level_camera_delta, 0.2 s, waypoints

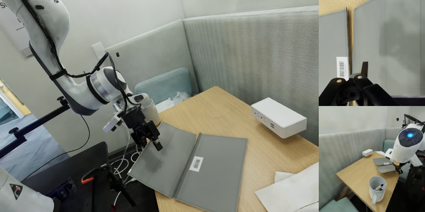R -184 412 435, 24 83 -51, -75 49 44, 70. Camera 472, -19 48 86, 93 37 0

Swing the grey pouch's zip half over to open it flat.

R491519498501499510501
